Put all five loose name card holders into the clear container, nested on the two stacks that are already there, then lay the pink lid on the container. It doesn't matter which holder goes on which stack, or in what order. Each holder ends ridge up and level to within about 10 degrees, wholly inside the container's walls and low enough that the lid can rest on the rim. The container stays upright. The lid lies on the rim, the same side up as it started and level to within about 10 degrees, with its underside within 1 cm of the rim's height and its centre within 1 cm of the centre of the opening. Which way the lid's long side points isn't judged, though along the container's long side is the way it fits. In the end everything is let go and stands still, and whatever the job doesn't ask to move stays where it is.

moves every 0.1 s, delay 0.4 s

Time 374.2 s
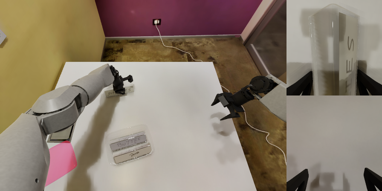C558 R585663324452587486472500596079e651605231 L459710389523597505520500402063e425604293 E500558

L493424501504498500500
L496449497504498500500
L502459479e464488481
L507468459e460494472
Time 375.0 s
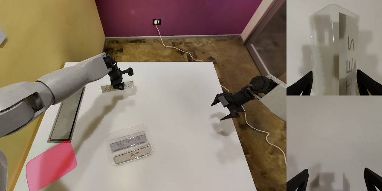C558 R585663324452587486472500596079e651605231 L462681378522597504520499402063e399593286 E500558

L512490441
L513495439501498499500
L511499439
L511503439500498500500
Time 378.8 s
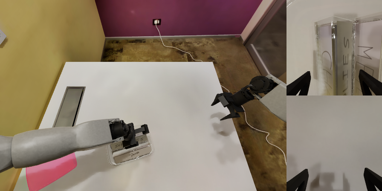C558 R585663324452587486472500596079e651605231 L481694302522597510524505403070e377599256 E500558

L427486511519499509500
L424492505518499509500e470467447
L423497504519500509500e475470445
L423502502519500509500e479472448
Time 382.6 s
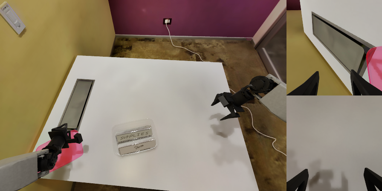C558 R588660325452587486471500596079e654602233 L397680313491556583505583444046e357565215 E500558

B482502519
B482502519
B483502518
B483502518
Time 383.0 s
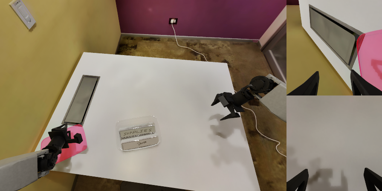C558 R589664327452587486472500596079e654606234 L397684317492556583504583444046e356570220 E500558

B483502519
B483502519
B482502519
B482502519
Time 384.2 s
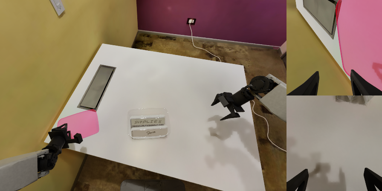C558 R585658323452587486472500596079e651600230 L394677312492556583505583444046e353563216 E500558

hold
Le500500498
Le500502497
L500501497e501503495
L500505493e501503494
L500504495e501504494
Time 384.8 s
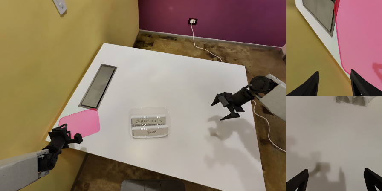C558 R586658324452587486472500596079e651600230 L395677314492556583505583444046e353563217 E500558

L499499500e501504494
L500498502e501504494
L500501498e501505493
L501501497e501506492
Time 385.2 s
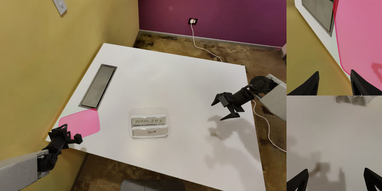C558 R586658324452587486472500596079e651600230 L395678313492556582504583444046e353564215 E500558

Le501505492
L499498500e502505491
Le502506491
Le502507490
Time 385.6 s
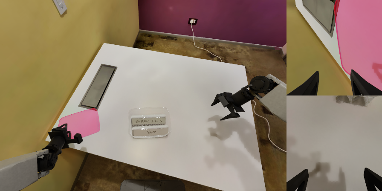C558 R586658324452587486472500596079e651600230 L395678313493556582504583444046e354565213 E500558

Le502507489
Le503508488
L499499500e503508487
L498499500e503509485
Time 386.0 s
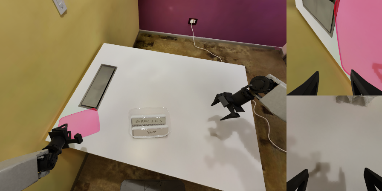C558 R586658324452587486472500596079e651600230 L395678313493556582504583444046e354567211 E500558

L498499499e504510483
L498498499e505511481
L498498499e506513478
L497498499e508516474
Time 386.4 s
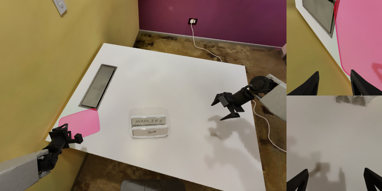C558 R586658324452587486472500596079e651600230 L395678314493556583504583444046e354569208 E500558

L497499498e511520468
L497499497e514523464
L496499497e516525463
L494498498e518525464
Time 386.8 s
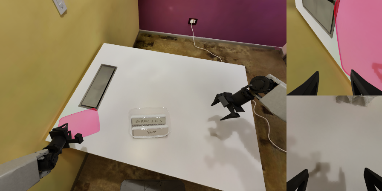C558 R586658324452587486472500596079e651600230 L396677314493556583504583444046e356574202 E500558

L492495501e520525464
L491494502e522526465
L493497498e524527465
L494498498e527529466
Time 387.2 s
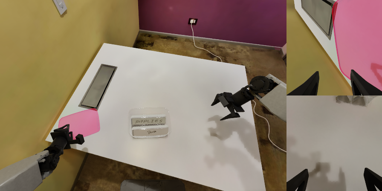C558 R586658324452587486472500596079e651600230 L397679313494557582505582443045e361581192 E500558

L494498499e529529468
L494498499e530529470
L495497499e524522477
L496498499
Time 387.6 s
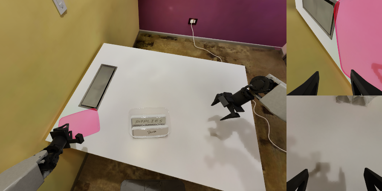C558 R586658324452587486472500596079e651600230 L397678314494556583505583444046e366589184 E500558

L496498500
L496496502
L498497501
hold
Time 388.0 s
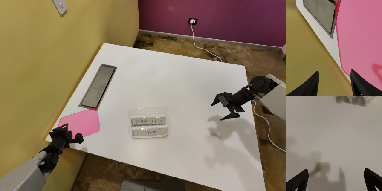C558 R586658324452587486472500596079e651600230 L396678313493556582506583444046e373596176 E500558

hold
hold
hold
hold
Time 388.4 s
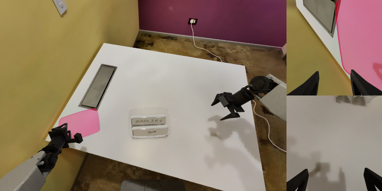C558 R586658324452587486472500596079e651600230 L395677314492556583505583444046e374597175 E500558

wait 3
L500515512
L501527521
L501524523e512525520
L500520529e514527522
L500513523
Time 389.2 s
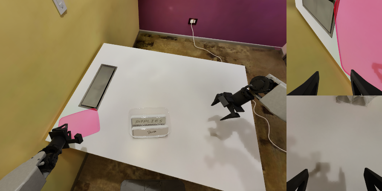C558 R586658324452587486472500596079e651600230 L395679314493556582504583444045e376600176 E500558

L501518524
L501514517
L500515511
L500512505
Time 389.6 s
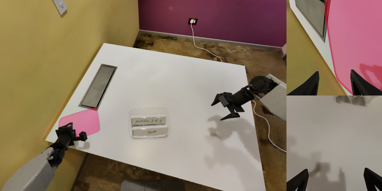C558 R586658324452587486472500596079e651600230 L396689320492557582504582443046e379607181 E500558

L500517502
L501517502
L502511502
L501511499
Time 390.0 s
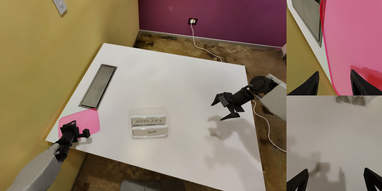C558 R586658324452587486472500596079e651600230 L396696325492556582504583444046e383614186 E500558

L502511496
L503510494497499499500
L501510484497499498500
L498510474497500498500
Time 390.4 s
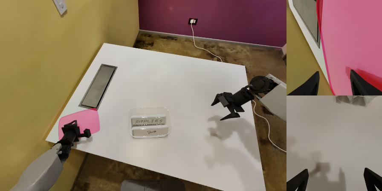C558 R586658324452587486472500596079e651600230 L395698327492553584503585447045e385616187 E500558

L496510466497500499500
L495510463496500500500
L493510463496500500500
L493510464496500500500
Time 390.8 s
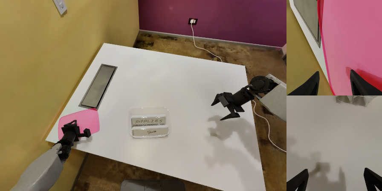C558 R586658324452587486472500596079e651600230 L395698326492553585504585448044e385615186 E500558

L493510464496499500500
L494510464496499499500
L493510464496500499500
L493510464496500500500
